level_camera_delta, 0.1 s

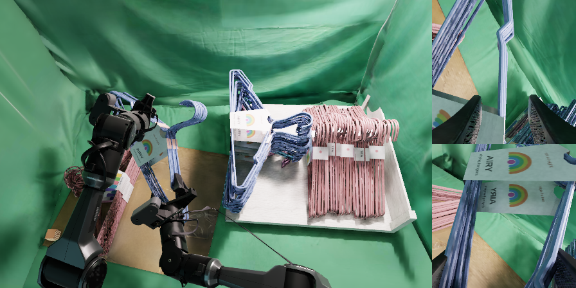R -190 692 317, -25 19 95, 81 -49 31, 78. L -237 567 457, -11 69 72, 54 -57 63, 40. Camera 910, -7 84 54, 100 8 0

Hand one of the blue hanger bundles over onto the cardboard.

R505498502501503501459 L500502499500500500500
